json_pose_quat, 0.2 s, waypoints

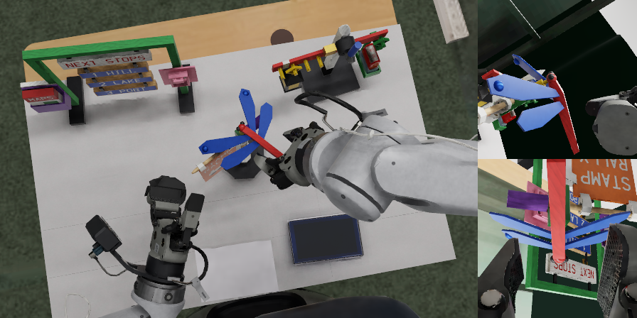R 372 -59 318, 30 30 -90, -70 71 0, 47. L 352 89 313, 90 -37 24, -37 -34 87, 115. Camera 225 27 1186, 17 -3 -99, -17 -98 0
{"right": {"position": [0.372, -0.059, 0.318], "rotation": [0.202, -0.372, 0.902, 0.083], "gripper": 0.047}, "left": {"position": [0.352, 0.089, 0.313], "rotation": [0.532, 0.579, 0.215, 0.579], "gripper": 0.115}}

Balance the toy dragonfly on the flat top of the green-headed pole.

{"right": {"position": [0.369, -0.065, 0.338], "rotation": [0.206, -0.370, 0.902, 0.083], "gripper": 0.066}, "left": {"rotation": [0.530, 0.580, 0.217, 0.579]}}
